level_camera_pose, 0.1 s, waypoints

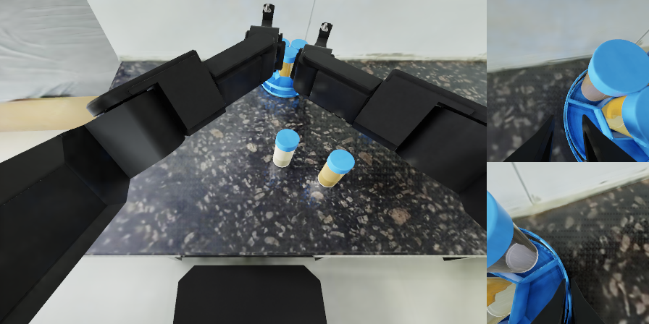R 199 423 534, 26 73 63, 93 -2 -36, 5. L 56 391 553, 9 74 66, 99 1 -14, 29. Base. Camera 458, 0 87 50, 100 0 0
R550606384526573563593498464005 L514598388509574566599501486029 B500500500

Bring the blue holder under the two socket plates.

R550606384526574562593498464000 L514600389507574566599501488030
